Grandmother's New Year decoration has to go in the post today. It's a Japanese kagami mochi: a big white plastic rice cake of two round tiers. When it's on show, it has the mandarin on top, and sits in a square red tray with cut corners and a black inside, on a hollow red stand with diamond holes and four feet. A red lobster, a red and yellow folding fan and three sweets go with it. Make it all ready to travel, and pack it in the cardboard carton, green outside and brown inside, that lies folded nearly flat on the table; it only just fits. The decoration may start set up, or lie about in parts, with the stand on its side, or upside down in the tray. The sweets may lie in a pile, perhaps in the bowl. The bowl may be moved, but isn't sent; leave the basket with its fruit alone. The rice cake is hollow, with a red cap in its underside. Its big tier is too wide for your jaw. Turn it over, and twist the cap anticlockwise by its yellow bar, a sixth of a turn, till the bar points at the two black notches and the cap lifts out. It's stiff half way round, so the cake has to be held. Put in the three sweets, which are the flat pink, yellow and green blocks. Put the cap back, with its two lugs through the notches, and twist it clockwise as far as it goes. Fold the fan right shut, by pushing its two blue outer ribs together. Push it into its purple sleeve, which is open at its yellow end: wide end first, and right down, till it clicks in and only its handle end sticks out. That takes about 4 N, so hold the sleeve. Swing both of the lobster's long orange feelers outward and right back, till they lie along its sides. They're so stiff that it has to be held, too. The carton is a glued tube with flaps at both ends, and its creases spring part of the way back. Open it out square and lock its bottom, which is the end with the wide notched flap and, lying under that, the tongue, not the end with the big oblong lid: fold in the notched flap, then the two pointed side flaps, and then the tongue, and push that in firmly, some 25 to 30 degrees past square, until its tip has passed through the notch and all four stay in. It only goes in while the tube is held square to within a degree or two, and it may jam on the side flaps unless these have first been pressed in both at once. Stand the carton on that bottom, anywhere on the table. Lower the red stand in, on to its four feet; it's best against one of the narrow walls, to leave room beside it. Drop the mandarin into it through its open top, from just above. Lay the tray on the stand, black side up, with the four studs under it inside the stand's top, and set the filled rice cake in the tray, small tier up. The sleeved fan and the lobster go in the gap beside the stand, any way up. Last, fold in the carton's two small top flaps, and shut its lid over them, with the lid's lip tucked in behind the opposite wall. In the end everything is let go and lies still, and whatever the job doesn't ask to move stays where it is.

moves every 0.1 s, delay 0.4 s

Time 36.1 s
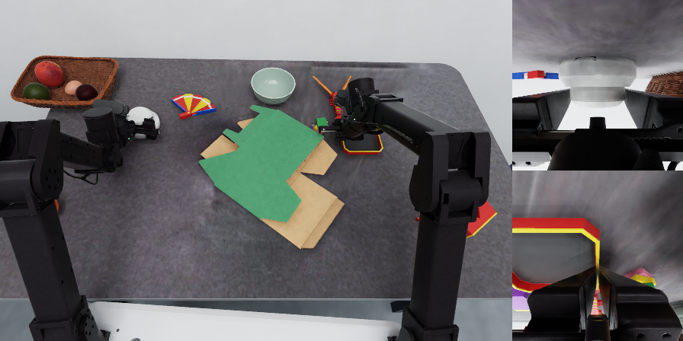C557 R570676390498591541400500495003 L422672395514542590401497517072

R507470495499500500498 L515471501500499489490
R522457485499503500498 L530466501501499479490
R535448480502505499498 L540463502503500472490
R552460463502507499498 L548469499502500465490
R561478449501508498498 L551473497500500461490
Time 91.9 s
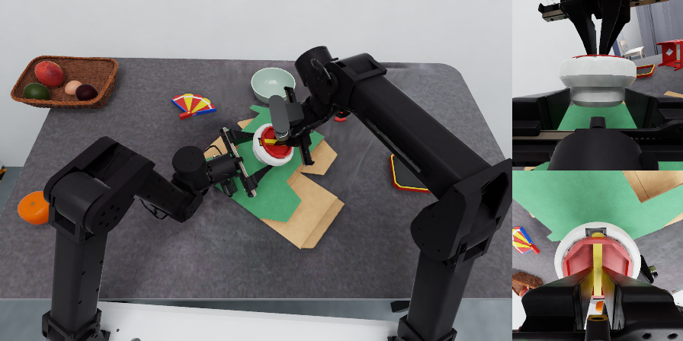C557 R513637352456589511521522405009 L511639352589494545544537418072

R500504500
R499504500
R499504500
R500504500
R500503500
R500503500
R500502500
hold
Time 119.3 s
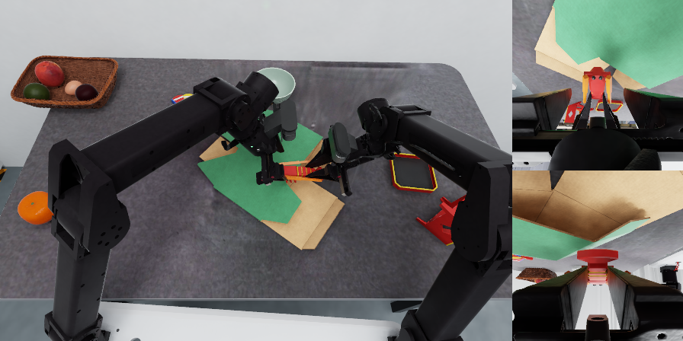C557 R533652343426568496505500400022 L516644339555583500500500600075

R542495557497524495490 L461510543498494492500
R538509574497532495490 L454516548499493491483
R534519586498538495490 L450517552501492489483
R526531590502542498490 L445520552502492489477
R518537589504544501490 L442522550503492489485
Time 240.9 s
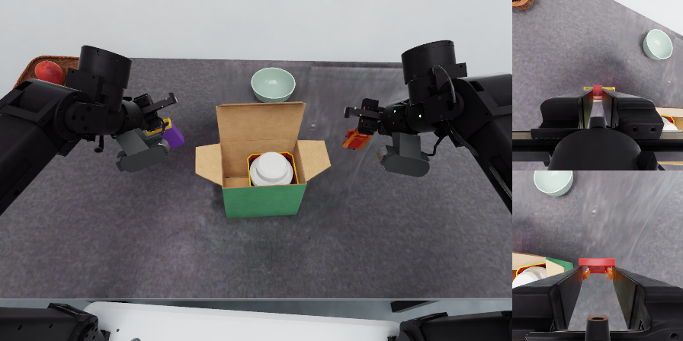C557 R558616346491582556599513497034 L449613349507578563596477517012

R500493499 L501495489499504505490
R500494499 L498500496
R500497499 L499498497
L499497497
L499497497
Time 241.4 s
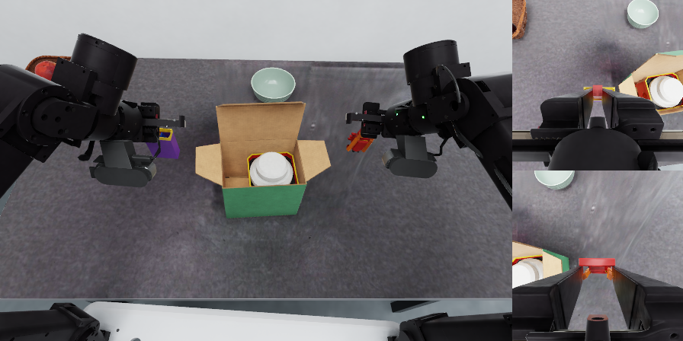C557 R559616345492583556600509501034 L455602338507579560599499490012

L499498498
hold
hold
hold
hold
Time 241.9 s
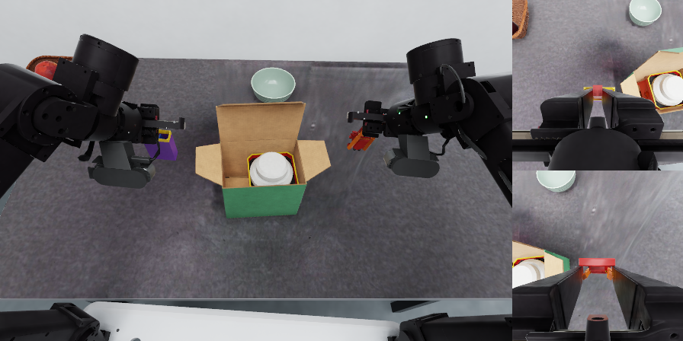C557 R559614345492582557600509501034 L455602338506580560599500489012

L516497504
L531496508499498499490
L548493509499491498490
L555491508499484498490
L557501508502480498490
L553513508503477498490
L540523509502482498490
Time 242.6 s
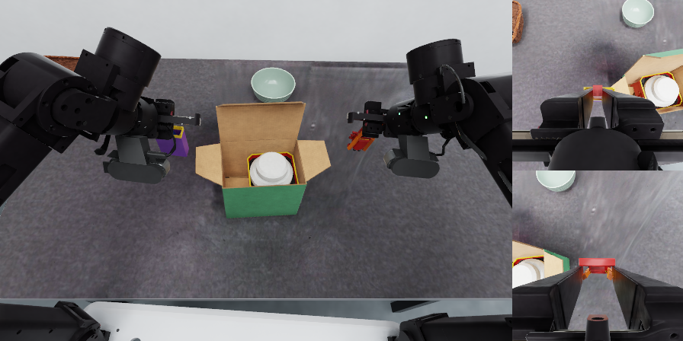C557 R559615345492582556600509501034 L463600339506580560599501488012

L529528511501489498490
L512517508501494499490
L505505505502497499490
hold
hold
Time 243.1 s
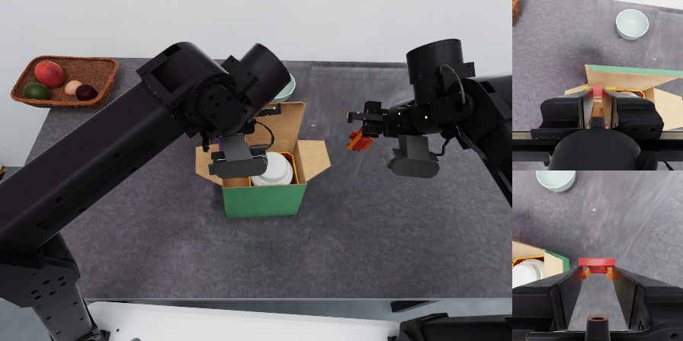C557 R559615345492582557600509501034 L489604343493578562599500512012

hold
hold
hold
hold
hold
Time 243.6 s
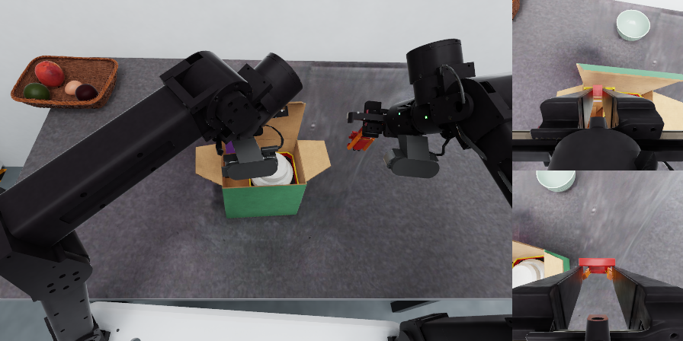C557 R559615345492582557600509501034 L491606344491577563599499515012

hold
L499510501
L499519502499500500490
L499524503
L498523504
L498522504499500498490
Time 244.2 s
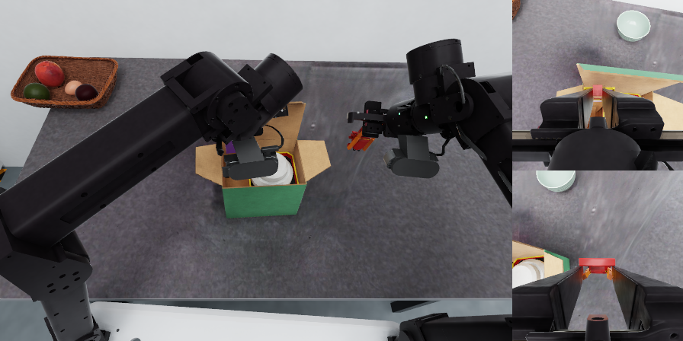C557 R559615345492582557600509501034 L491607344491577563599499515012

L499522505
L500524504498500499490
L501525504498499499490
L501527504498497499490
L502530505498496499490
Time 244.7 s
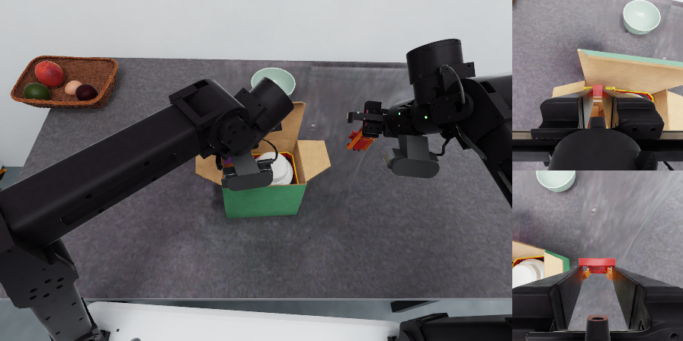C557 R559615345492582557600509501034 L489618345490578562599499517012

L502531505498495500490
L501530505498494500490
L501528504498494500490
L500526504498495501490
L500520504499497501490
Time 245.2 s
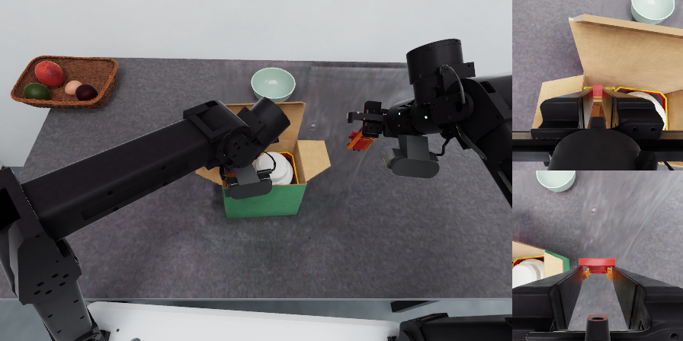C557 R559615345492582557600509501034 L489631347488580559598500520012

L499515503499497501490
L499508502
L499504501
hold
hold
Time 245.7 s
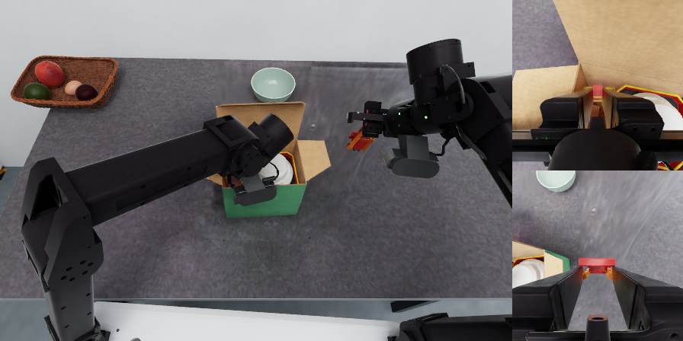C557 R559615345492582557600509501034 L490643348483581556596502527012

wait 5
L500500500500501500514
L500501500500501500509
L500501500500500500506
hold
hold
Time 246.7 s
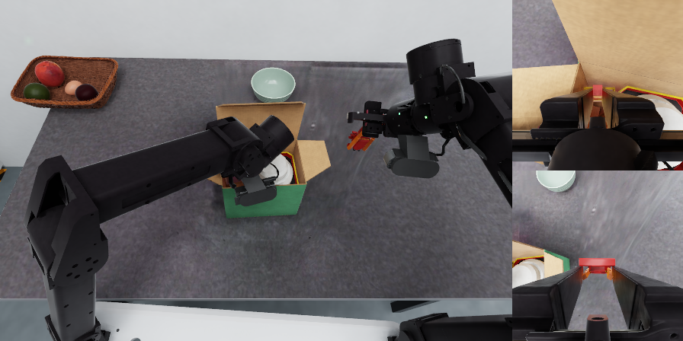C557 R559615345492582557600509501034 L489644348481581556596502529013

hold
L500487499
L500474499
L500470499
L500473498
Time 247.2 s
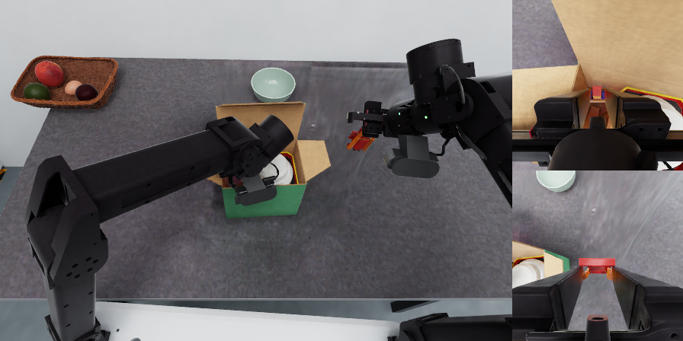C557 R559615345492582557600509501034 L489644349482581556596502529021

L501473485500498493500
L503470473501496486500
L503468461500493477500
L501470456499490472500
L498475453497486466500
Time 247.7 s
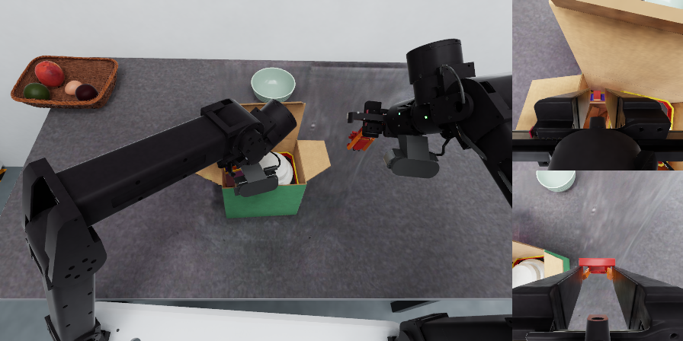C557 R559615345492582557600509501034 L489634348482581556596501529021

L496478452496484462500
L494485455493481457495
L493489459491478454495
L493496470488475451492
L493499479486473449494
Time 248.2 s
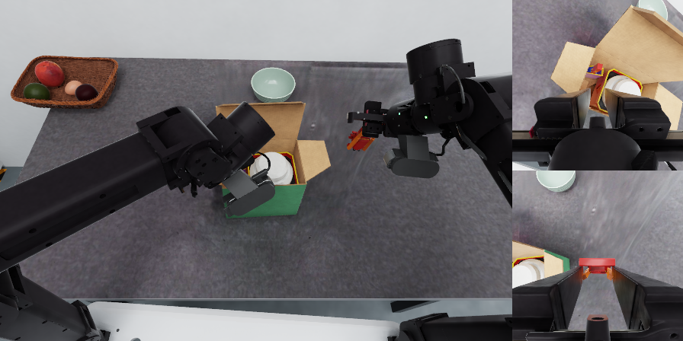C557 R559615345492582557600509501034 L486621328506583555584466543021

L493503495486472449494
L492504507486471449500
L486503523489471450491
L480501532492471452494
L471498538497473457500
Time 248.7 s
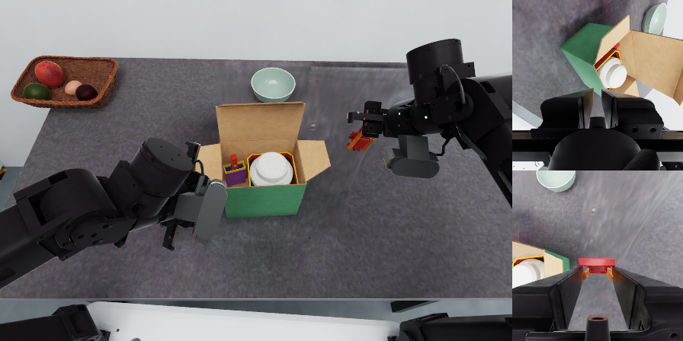C557 R559615345492582557600509501034 L479623311543574552523436573010

L463496540500474460500
L458493532503477464500
L457491524505480467500
L464490509506486470500
L471490497506490471500
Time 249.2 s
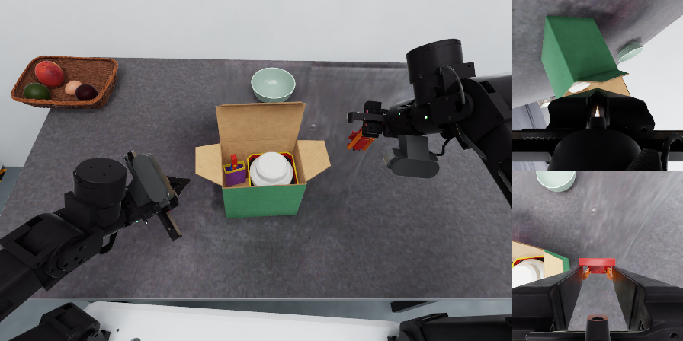C557 R559615345492582557600509501034 L468632321556548567446460574000

L486488495505496481500
L497488498504499491500
L501489500504501497500
L501493500503500499500
L501493500503500499500
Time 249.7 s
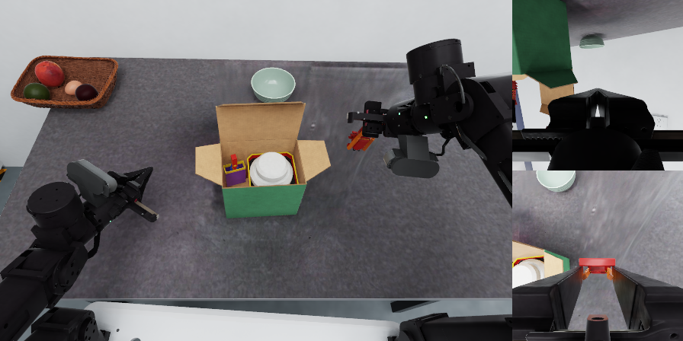C557 R559615345492582557600509501034 L451635327550522584415493552000

L501494501
L500495501
L500497500
hold
hold
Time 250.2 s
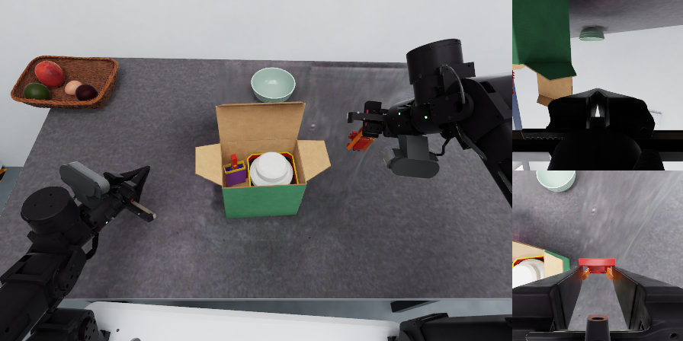C557 R559615345492582557600509501034 L451633327551518584415496552000

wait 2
R485494501
R470488501499500499490
R456486497497498496490
R452488493495498492490
R443493489495495491490
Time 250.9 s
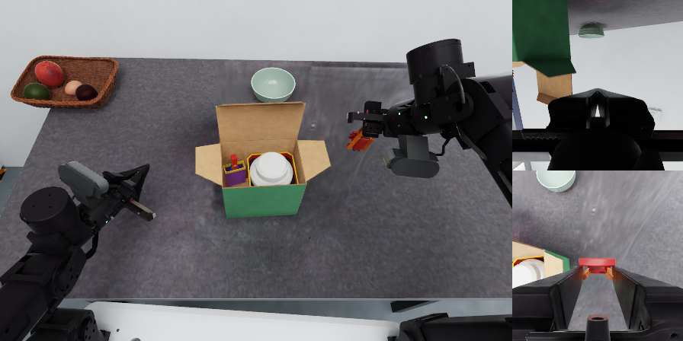C557 R558614345492582557600509501034 L451632327551516585415495552000

R437498486496493491490
R433503484498494496490
R433506484500495501490
R439509486501498504490
R445511489501499505490
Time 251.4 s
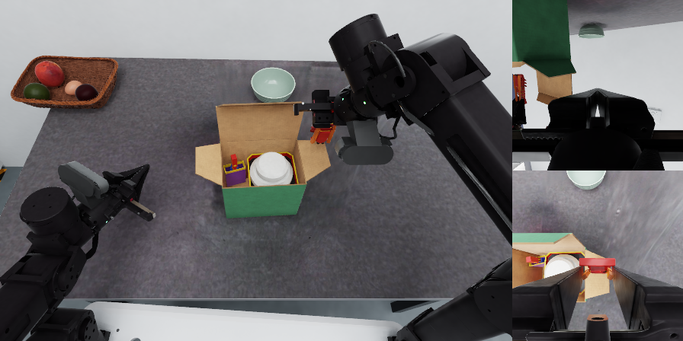C557 R533607343493584554599501510034 L451632327551516585415495552000

R455515495501500505490
R462519498501501504490
R479513502
R493507502
R501501502
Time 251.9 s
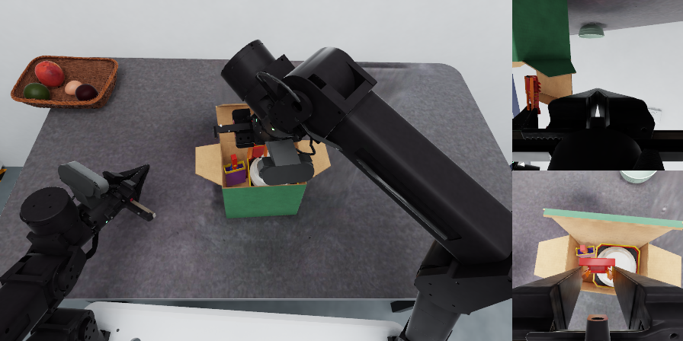C557 R502611335486584553598504520034 L451632327551516585415495552000

R501501502
R501500502
R502500502
R501501502
hold
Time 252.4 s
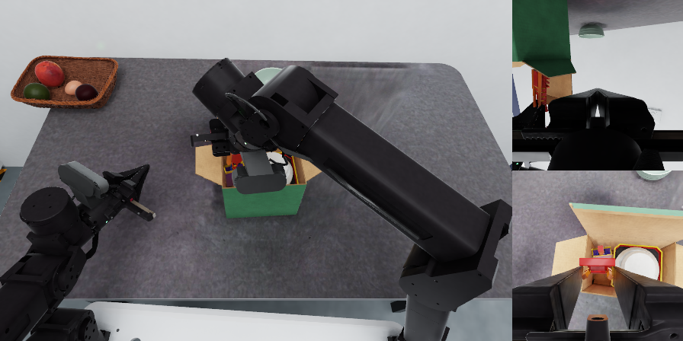C557 R494615335484583553598506520034 L451632327551516585415495552000

hold
hold
hold
hold
R500510500499499500490
R500520501
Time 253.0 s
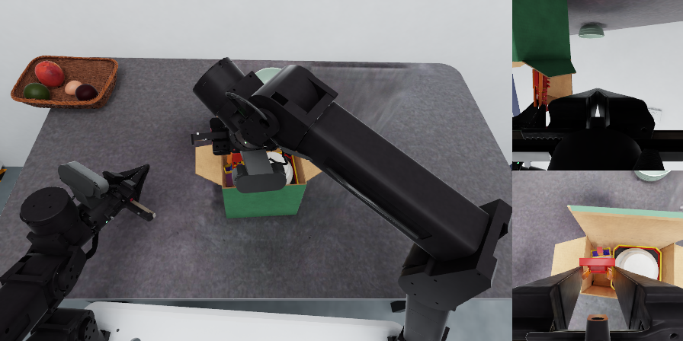C557 R494615335484583554598506519034 L451632327551516585415495552000

R497524502498498500490
R495521502498497502490
R494521502498497502490
R494522501498497501490
R494522502499497501490
R495524502498496501490
R496524502498496501490
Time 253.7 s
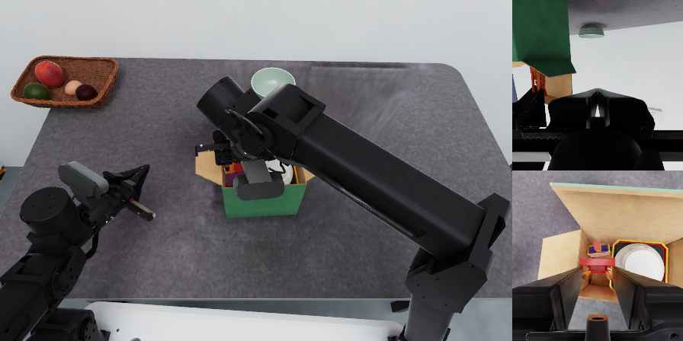C557 R494626336485585551598505519034 L451632327551516585415495552000

R496525502498496501490
R496526502498496501490
R496527502498497501490
R496524502498497501490
R496521501498497501490
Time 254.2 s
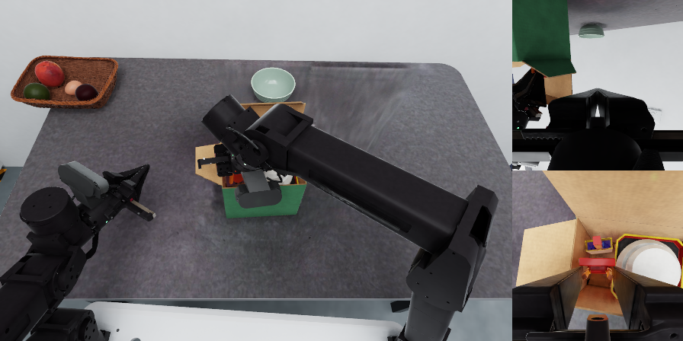C557 R494638336484587547597506522034 L451632327551516585415495552000

R497515501498497501490
R497512501499497501490
R498507500
R497503499
R498501499
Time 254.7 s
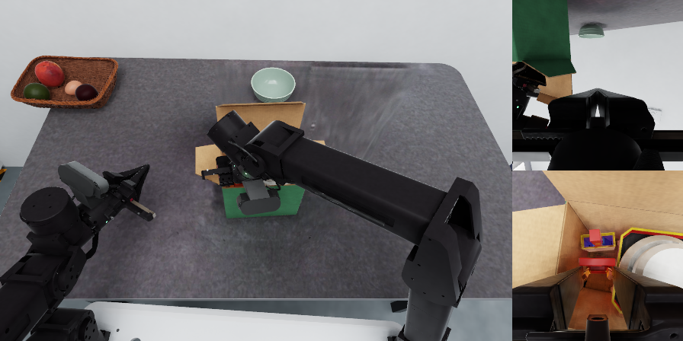C557 R493649337483588544597507525034 L451632327551516585415495552000

R498501499
R498501499
R498501499
hold
hold
hold
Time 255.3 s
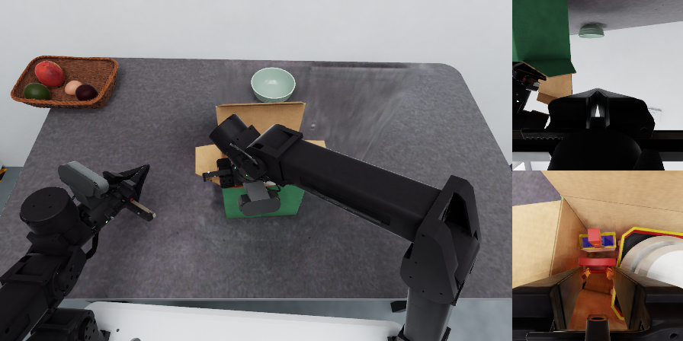C557 R493651338482588543596507526034 L451632327551516585415495552000

hold
R500500499499500500514
R500500500500500500508
R500500500500500499506
hold
hold
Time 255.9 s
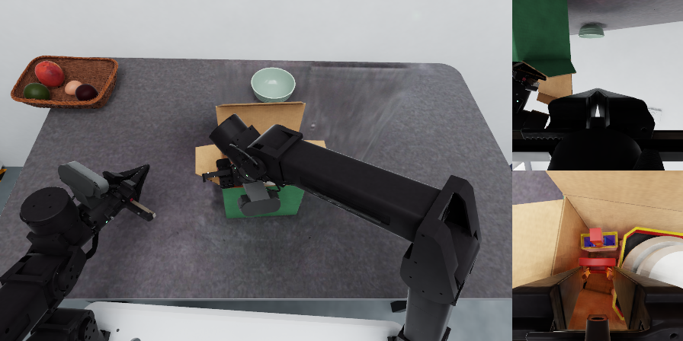C557 R493652337481588543596508527034 L451632327551516585415495552000

hold
R501494499
R501487500
R502481501
R504477500
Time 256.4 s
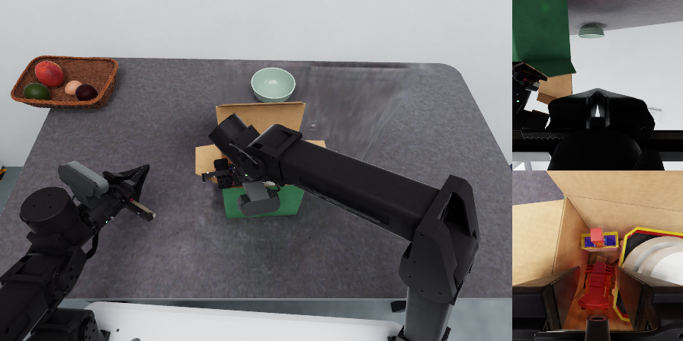C557 R493652337481589542596508527042 L451632327551516585415495552000

R507475500
R509473501
R510465500500503503500
R509458498500505506500
R513453496497511514500
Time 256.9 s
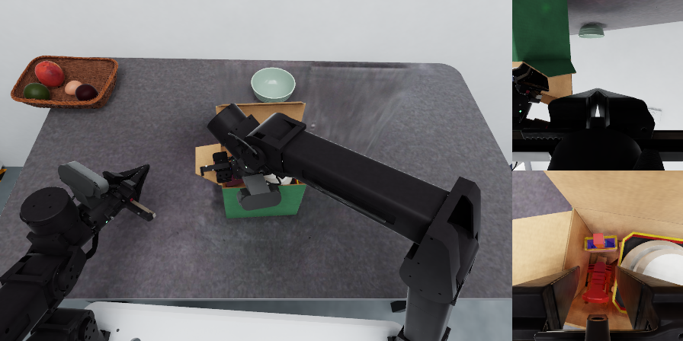C557 R493645338481589542596507527042 L451632327551516585415495552000

R518454495494517520500
R522460497491523525500
R522465498489526529500
R523472501487529533493
R523476504486531536494
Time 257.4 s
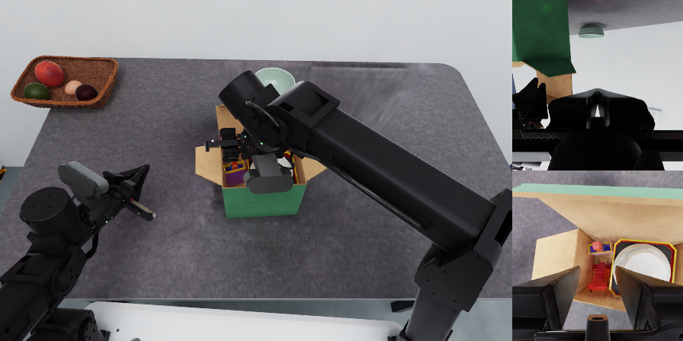C557 R497626338475586544597518518042 L451632327551516585415495552000

R524482508484532540487
R526486511482533543490
R529493513481533545484
R531497514481533547489
R535506514481531547486
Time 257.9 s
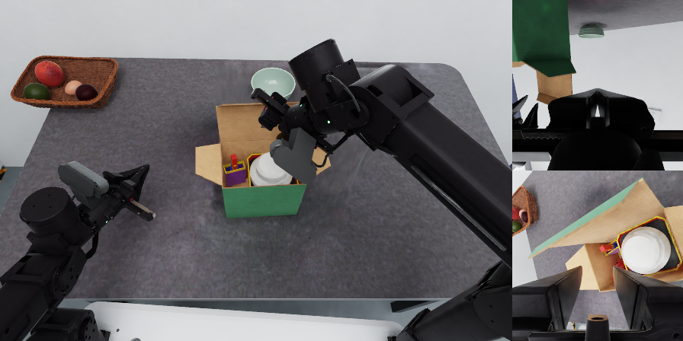C557 R509611339457578545576559471034 L451632327551516585415495552000

R537512513481529548491
R539520508482527546489
R539524504484524544493
R536528497486522541500 L513508505
R532531492488520539500 L525516510
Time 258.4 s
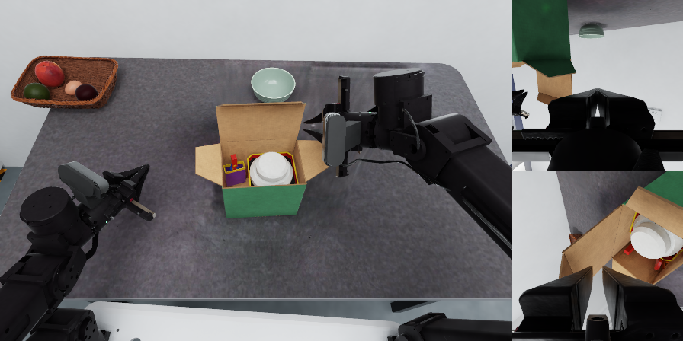C557 R528614346438557553499568427009 L451632327551516585415495552000

R519527488491517534500 L538523508
R509523487494515530500 L545523504
R487510493498511523500 L543514507503498499500
R471500499500508518500 L536503513503497498500
R478491503503505511500 L520495512503497497500
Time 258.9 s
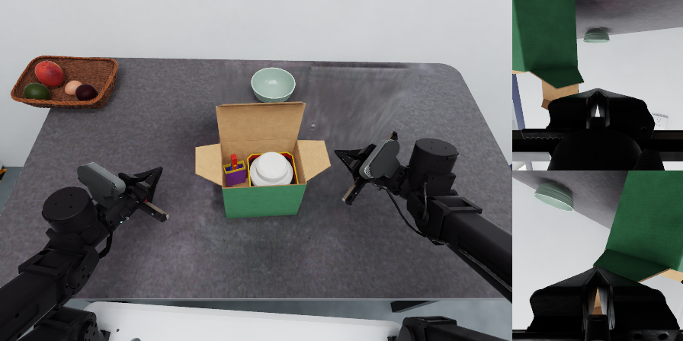C557 R547634345434534567437524426000 L459637328552518583416495554000

R495491503503504505500 L506494506502498498500
R502492503503503502500 L499497503
R501494501 L500498501
R501494501
R501495500
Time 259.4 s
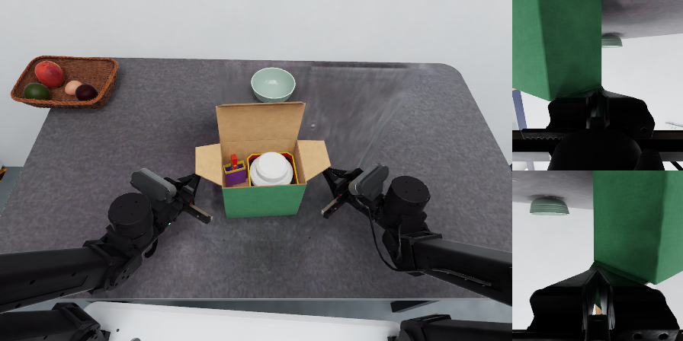C557 R541641342435521573425501434000 L475644331551518584415495553000

R501496500
R501498500
R500499500
hold
hold
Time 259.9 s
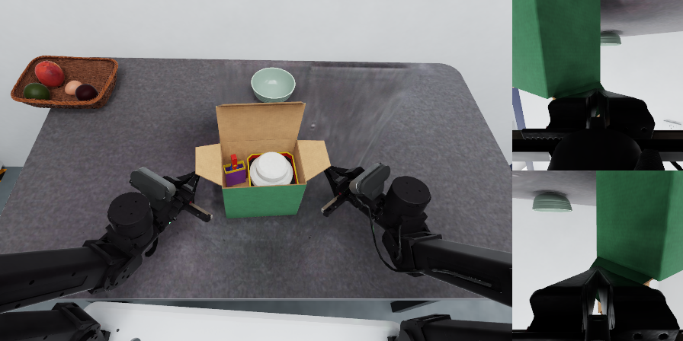C557 R542640342436519575424501435000 L475643331551516584415495552000

R495489500 L505490501
R490478499 L509479501
R485476499 L514476501
R482481498 L517481501
R477488498491498495500 L522488502492503505500
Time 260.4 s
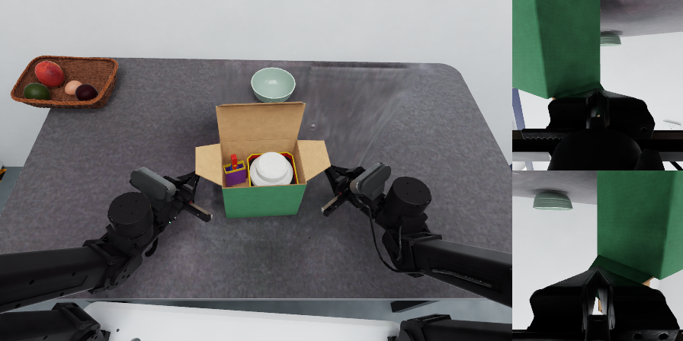C557 R542639342437518575424501435000 L476643332551517584415495552000

R473492498486495490500 L527491503486505508500
R472504496482492485500 L529501502481508512500
R472515494480491481500 L528513500478509515500
R477523494481491480500 L523523498478510516500
R481528493482491481500 L520527496479510515500
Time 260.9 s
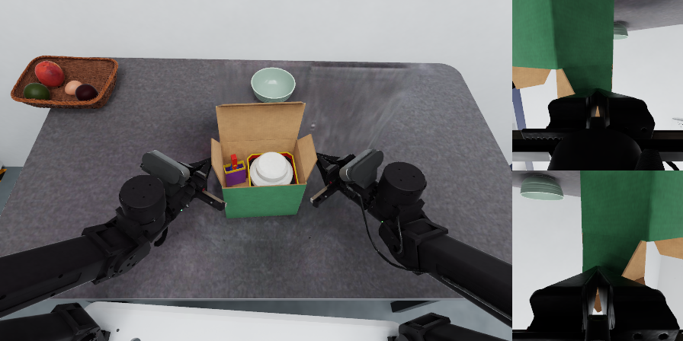C557 R533628342436523573425501434000 L484632333552522583416495554000

R489529494486493486500 L513527495485508511500
R494528494491495490500 L508526494490506507500
R498519495495497495500 L504519494494504504500
R500512496497499497500 L502512495496503503500
R506493495501501502500 L496493493502501499500
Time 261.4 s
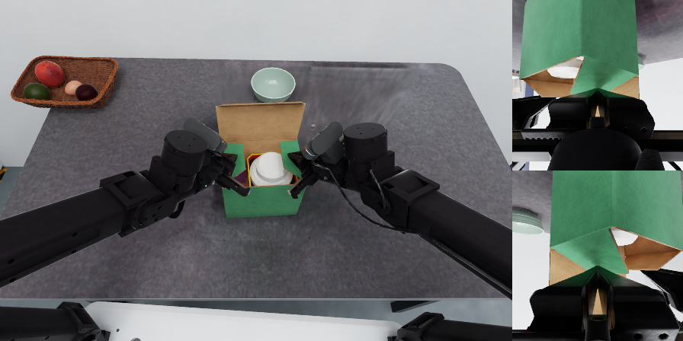C557 R521633342438555556434501425000 L494635335552554566423496564000

R512479493504503506500 L491478490506499495500
R513471488499505507500 L485470489504504500500
R511469484492507507500 L483468491500508506500
R501482481480515511500 L480478496495521515514
R492492480472523514500 L478488501491531519509
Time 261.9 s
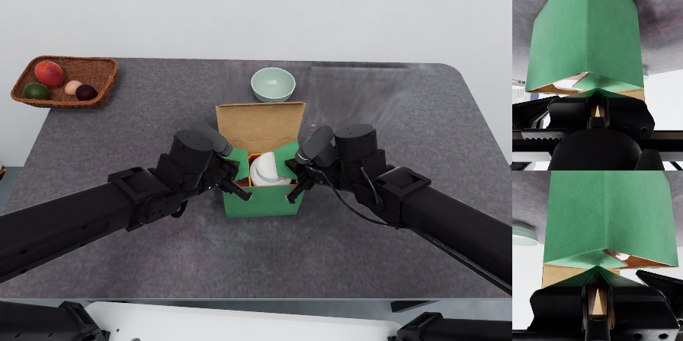C557 R521636340439559553435501424000 L494637333552558563425497566000

R484504480466531518514 L475490508491542512519
R480507482464537520509 L473486511491549503513
R476510482465542521513 L474477519499544487515
R474509481467545522507 L478472522504537475509
R476507480472546522512 L499480520507524474505
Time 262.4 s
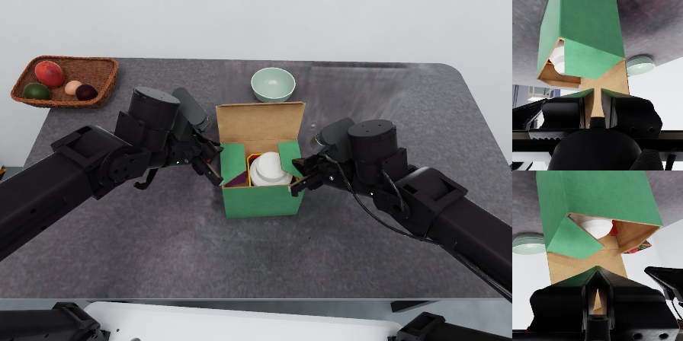C557 R522626333441561554422474444001 L484623334558567546444491583012

R479506481476546521508 L518491515507515478500
R484502482482542519500 L519495507505508487500
R487500482486538518500 L509497502503503493500
R492497484490533516500 L502498498500501497500
R495495485492529515500 L501498498
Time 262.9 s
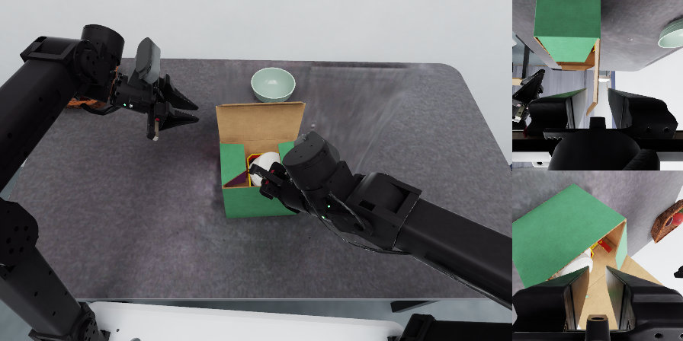C557 R509631321454571554425437519021 L474615349586550510490496599030

R501497493496518508500 L501498497
R504500499498509502500 L501498497498501498500
R504501502500503499500 L501499498
R503501501
R503501501
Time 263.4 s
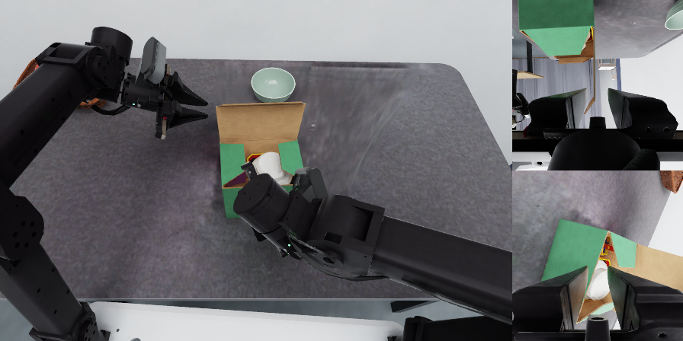C557 R502630311464570561464429561023 L477615350590544509494492599030

R503501501
R503501501
R502501500
hold
hold
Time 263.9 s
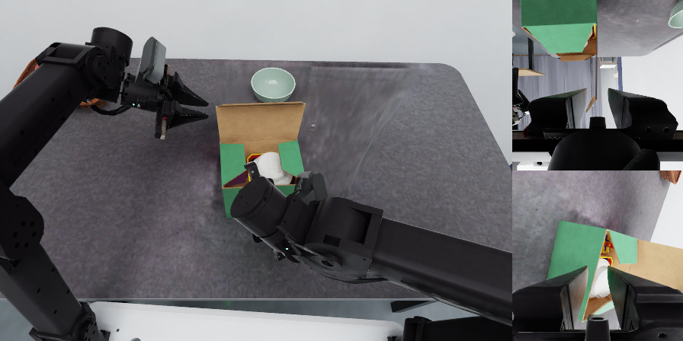C557 R503630311466570562469429563023 L477615350590542508495493600030

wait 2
L509504502
L518508503
L521510503501500500488
L517511504500499501488
L510508500506499501485
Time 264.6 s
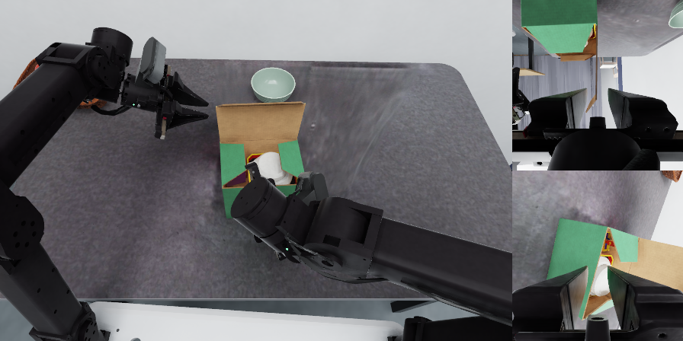C557 R503630311467570563468429563023 L478615350590542508495493600030

L506506494512499502491
L503505488522499503493
L502503483530499503500
L503508478539499503500
L503512476547499504500
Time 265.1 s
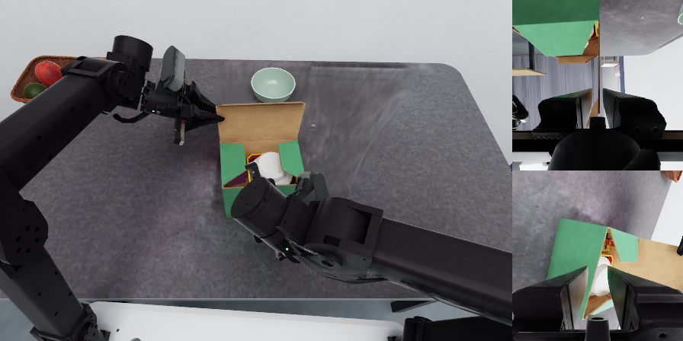C557 R503630311467571563468429563023 L485619349591541508496490599013

L503517479551498504500
L502519481552498504500
L502517487546498504500
L501517490539499503500
R494507513 L501515493528499503500
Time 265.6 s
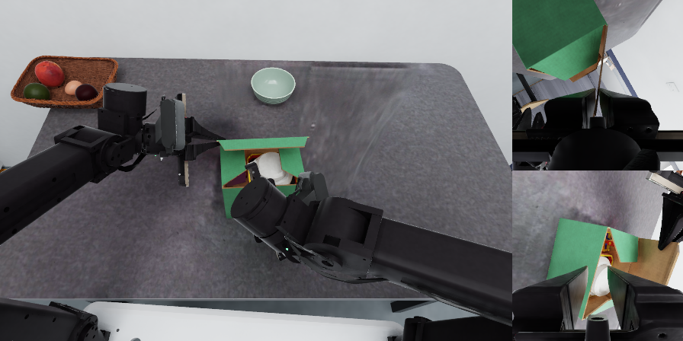C557 R503630311467571563468429563023 L486625338589536529497441581006

R488514526 L501512495521499502500
R489515522 L500506497512499501494
R493510510 L500502498505499501494
R497510504503499503500 L500497498503500500500
R499514503506500503500 L501494498503501499500
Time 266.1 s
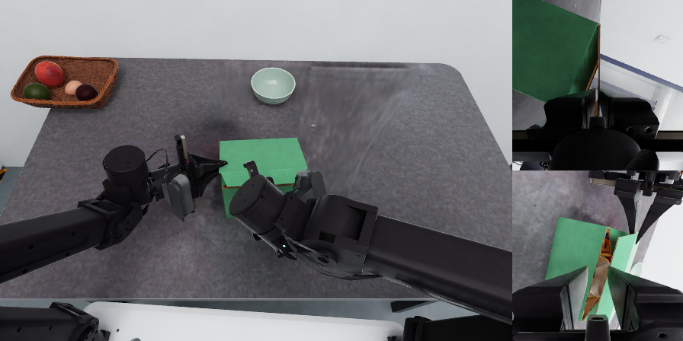C557 R503632314468571563468429563023 L487633334588516546501405532006

R500512505512500505500 L502493496504502499500
R501513507516500507500 L503492495504503499498
R500511509518500508500 L504493494503503499498
R500508510519501509500 L505495492502504499498
R500505511518501509500 L505496491502505499498
